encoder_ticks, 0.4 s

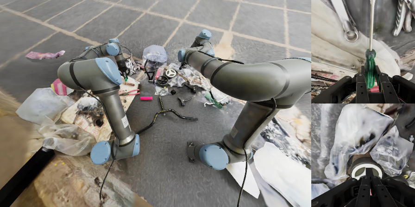R joints -78 -124 -81 -59 106 109, 715 -212 107, 4 29 -96, -99 11 0, 1. L joints -77 -135 -65 -96 91 0, 651 328 41, -44 -9 -90, 21 -98 -1, 23. Camera 67 -8 747, 40 3 -92, 3 -100 -2
1159,638,1127,1371,3251,3284,1,1175,511,1304,959,3085,2052,23

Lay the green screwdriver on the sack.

1159,638,1127,1371,3251,3284,0,1185,563,1232,1046,3081,2020,0
